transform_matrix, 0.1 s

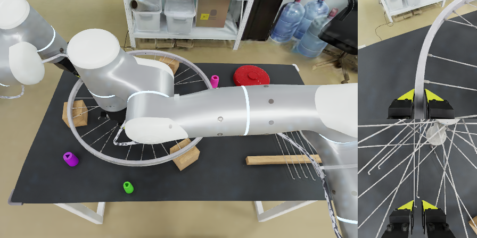R 539 167 101, 12 0 -99, 2 -100 1, 12. L 797 388 84, 32 -13 -94, -39 -92 0, 14. Camera 150 15 722, 56 -4 -83, -1 -100 4
right matrix: 0.992 0.024 0.123 0.539 0.025 -1.000 -0.003 0.167 0.123 0.006 -0.992 0.101; gripper: 0.012
left matrix: 0.866 -0.386 0.317 0.797 -0.362 -0.923 -0.133 0.388 0.344 0.001 -0.939 0.084; gripper: 0.014

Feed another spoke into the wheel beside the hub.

right matrix: 0.991 0.027 0.132 0.527 0.026 -1.000 0.006 0.134 0.132 -0.003 -0.991 0.147; gripper: 0.011
left matrix: 0.867 -0.385 0.318 0.797 -0.361 -0.923 -0.134 0.388 0.345 0.001 -0.939 0.084; gripper: 0.000
